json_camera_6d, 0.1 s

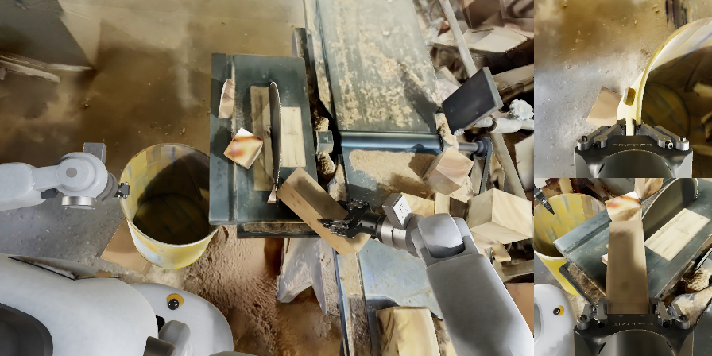R 145 84 878, -60 -11 79, 66 -63 41, 54. L -405 45 973, -14 15 98, 99 1 14, 10. Camera 884, 13 -40 -91
{"right": {"position": [0.145, 0.084, 0.878], "rotation": [-0.452, -0.770, -0.450, 0.660, -0.628, 0.411], "gripper": 0.054}, "left": {"position": [-0.405, 0.045, 0.973], "rotation": [-0.009, -0.989, 0.148, 0.990, 0.012, 0.140], "gripper": 0.010}}

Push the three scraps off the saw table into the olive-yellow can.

{"right": {"position": [0.138, 0.086, 0.874], "rotation": [-0.443, -0.772, -0.455, 0.667, -0.623, 0.409], "gripper": 0.025}, "left": {"position": [-0.405, 0.045, 0.973], "rotation": [-0.009, -0.989, 0.147, 0.990, 0.012, 0.141], "gripper": 0.000}}
